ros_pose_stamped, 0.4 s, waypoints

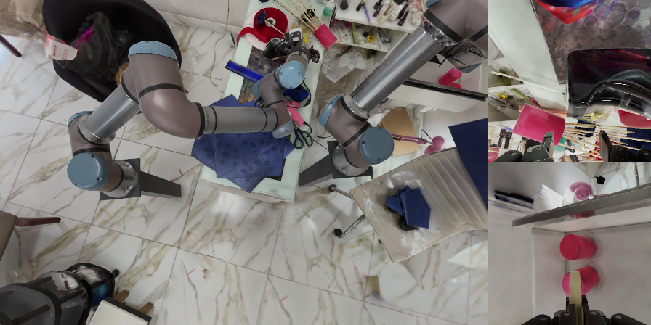R 401 -1012 23, -21 -57 -79, 27 74 -61, 8. L 454 -322 118, 73 -37 -57, 45 89 0, 53. Camera -165 -27 1014, 18 -1 -98, -9 -100 -1
right_pose: {position: {x: 0.4014, y: -1.0122, z: 0.0228}, orientation: {x: -0.166, y: -0.932, z: 0.317, w: 0.059}}
right_gripper: {position: 0.0085}
left_pose: {position: {x: 0.4537, y: -0.3219, z: 0.1179}, orientation: {x: 0.208, y: 0.862, z: -0.108, w: 0.451}}
left_gripper: {position: 0.0529}

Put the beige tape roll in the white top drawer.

right_pose: {position: {x: 0.4009, y: -1.0106, z: -0.0533}, orientation: {x: -0.166, y: -0.932, z: 0.317, w: 0.058}}
right_gripper: {position: 0.0000}
left_pose: {position: {x: 0.4537, y: -0.3218, z: 0.1180}, orientation: {x: 0.208, y: 0.861, z: -0.107, w: 0.451}}
left_gripper: {position: 0.0526}
